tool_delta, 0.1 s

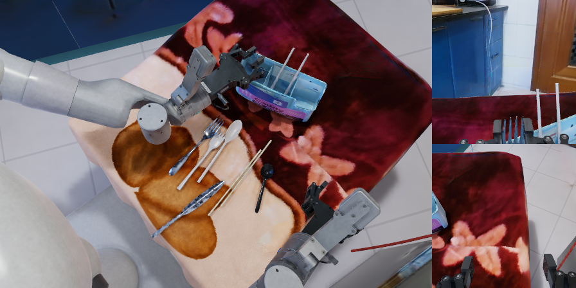R 214 783 130, 56 58 60, 72 3 -70, 70. L 82 861 456, 79 3 61, 61 -7 -79, 21. Camera 1020, 0 96 29, 100 0 0

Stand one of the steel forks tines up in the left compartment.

L500497508500496497496
